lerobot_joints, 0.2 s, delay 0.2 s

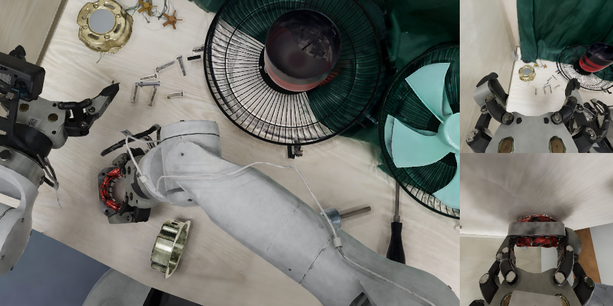R joints -36 -92 4 -66 127 42 -44, 256 199 22, -23 48 -85, -90 -43 0, 89. L joints 118 -80 -94 -132 79 2 -23, 388 280 205, 95 -1 -31, -1 -100 0, 120. Camera 236 4 926, 15 5 -99, 32 -95 0
{"right_j1.pos": -35.6, "right_j2.pos": -91.8, "right_j3.pos": 4.3, "right_j4.pos": -66.5, "right_j5.pos": 127.0, "right_j6.pos": 42.2, "right_j7.pos": -43.8, "right_grip.pos": 74, "left_j1.pos": 118.4, "left_j2.pos": -80.3, "left_j3.pos": -93.6, "left_j4.pos": -131.6, "left_j5.pos": 78.9, "left_j6.pos": 2.4, "left_j7.pos": -22.9, "left_grip.pos": 100}

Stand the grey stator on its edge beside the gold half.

{"right_j1.pos": -33.4, "right_j2.pos": -90.4, "right_j3.pos": 4.3, "right_j4.pos": -73.1, "right_j5.pos": 127.4, "right_j6.pos": 42.2, "right_j7.pos": -48.5, "right_grip.pos": 40, "left_j1.pos": 118.4, "left_j2.pos": -80.4, "left_j3.pos": -93.6, "left_j4.pos": -131.6, "left_j5.pos": 78.9, "left_j6.pos": 2.4, "left_j7.pos": -22.9, "left_grip.pos": 100}
